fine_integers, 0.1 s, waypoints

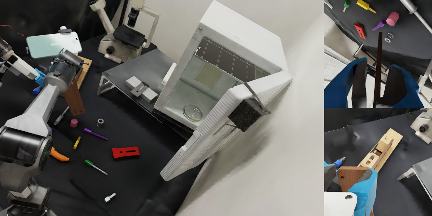R 360 5 253, 55 54 -64, 82 -51 27, 61. L 321 -8 170, 32 -77 -55, 59 62 -53, 32. Camera -174 -509 867, 74 13 -66, 47 -80 37
35981,494,25277,-22668,-14527,-12407,6069,32112,-800,17022,5757,22773,-10184,3197

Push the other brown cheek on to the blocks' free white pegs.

35991,411,25266,-22613,-14621,-12485,4602,32781,-2663,15074,5753,22777,-9951,3322
